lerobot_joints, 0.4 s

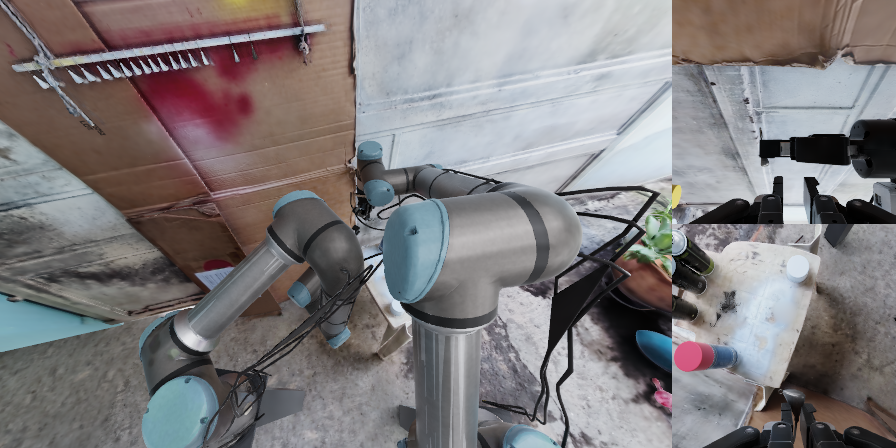R joints 103 -50 84 -123 -90 -35, 642 -16 467, -2 -1 -100, -75 66 1, 11. L joints 44 -21 121 -279 -76 90, 553 19 493, 85 -53 0, 0 0 100, 20. Camera 72 -6 1214, 57 11 -81, 12 -99 -6
{"right_j1.pos": 103.3, "right_j2.pos": -50.5, "right_j3.pos": 84.3, "right_j4.pos": -122.9, "right_j5.pos": -90.1, "right_j6.pos": -34.9, "right_grip.pos": 12, "left_j1.pos": 44.1, "left_j2.pos": -21.3, "left_j3.pos": 120.9, "left_j4.pos": -279.5, "left_j5.pos": -75.9, "left_j6.pos": 90.0, "left_grip.pos": 23}

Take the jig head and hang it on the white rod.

{"right_j1.pos": 105.4, "right_j2.pos": -53.6, "right_j3.pos": 85.2, "right_j4.pos": -121.5, "right_j5.pos": -90.2, "right_j6.pos": -37.3, "right_grip.pos": 0, "left_j1.pos": 45.1, "left_j2.pos": -20.9, "left_j3.pos": 116.2, "left_j4.pos": -275.1, "left_j5.pos": -76.9, "left_j6.pos": 89.9, "left_grip.pos": 22}
